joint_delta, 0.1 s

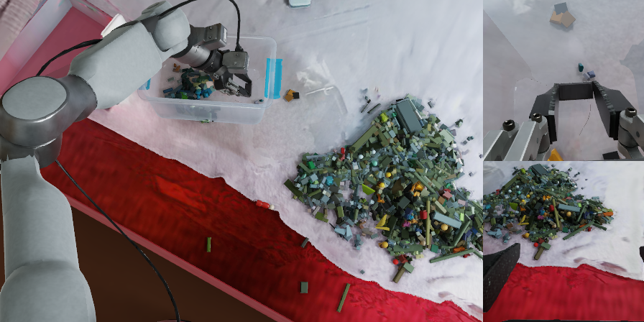R joints -114 78 74 134 19 -31 -40, 305 -335 228, 80 20 -57, 25 -97 1, 100. L joints -3 -48 61 -46 -42 5 52, 613 276 48, 22 -48 -85, -91 -41 0, 30. Camera 125 25 1274, 25 14 -96, 48 -88 0

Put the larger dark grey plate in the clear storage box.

L509486500519499493496470
